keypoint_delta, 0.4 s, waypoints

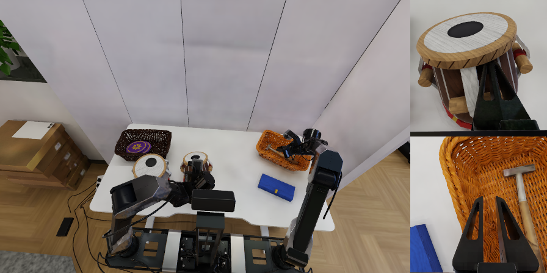R 427 801 602, -49 69 53, 77 4 64, 15. L -10 750 441, 10 41 90, 99 0 -11, 0. Camera 928, 2 76 65, 100 -2 0

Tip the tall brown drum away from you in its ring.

R382472492511507501505507494 L492483474501504499501504499
